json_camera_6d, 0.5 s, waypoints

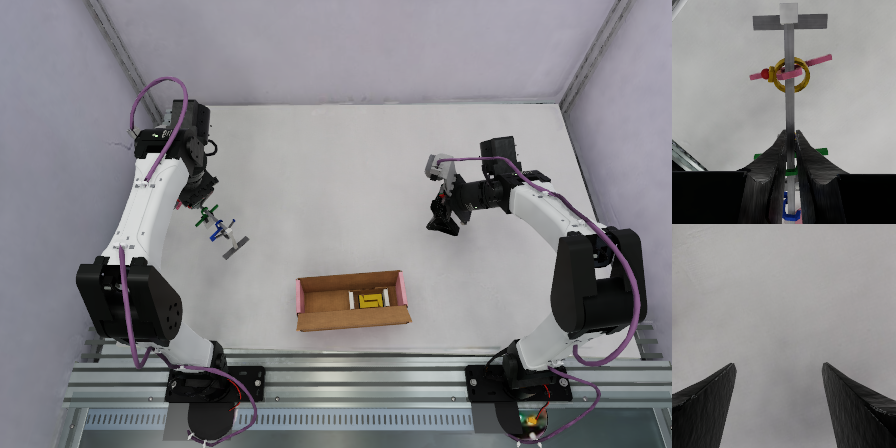R 216 -25 981, -71 9 70, 34 -82 46, 65. L -289 -47 909, -37 17 92, 67 -63 38, 6. Camera 946, -4 -50 -87
{"right": {"position": [0.216, -0.025, 0.981], "rotation": [-0.616, -0.563, -0.550, 0.341, -0.821, 0.458], "gripper": 0.065}, "left": {"position": [-0.289, -0.047, 0.909], "rotation": [-0.643, -0.756, -0.120, 0.673, -0.633, 0.383], "gripper": 0.006}}

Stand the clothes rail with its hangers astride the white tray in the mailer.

{"right": {"position": [0.216, -0.025, 0.981], "rotation": [-0.615, -0.563, -0.551, 0.341, -0.821, 0.458], "gripper": 0.066}, "left": {"position": [-0.186, -0.029, 0.891], "rotation": [-0.162, -0.987, -0.006, 0.985, -0.162, 0.054], "gripper": 0.000}}
